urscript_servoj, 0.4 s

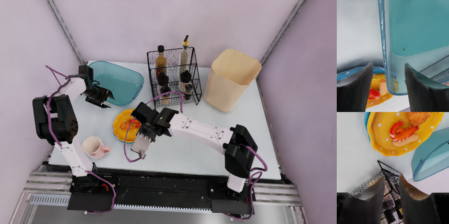R joints 62 107 89 -45 4 -102, 252 86 144, 27 38 -88, 23 86 45, 19. L joints 9 111 81 -45 9 -62, 406 309 69, 30 -13 -94, 88 -34 33, 44. Camera -114 -8 864, 51 0 -86, 4 -100 2
servoj([1.0873, 1.8633, 1.5523, -0.7860, 0.0666, -1.7754]) # right
rq_move(198) # right
servoj([0.1546, 1.9399, 1.4162, -0.7812, 0.1589, -1.0819]) # left
rq_move(123) # left

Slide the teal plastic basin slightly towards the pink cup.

rq_move(196) # right
servoj([0.1551, 1.9376, 1.4205, -0.7869, 0.1610, -1.0820]) # left
rq_move(255) # left
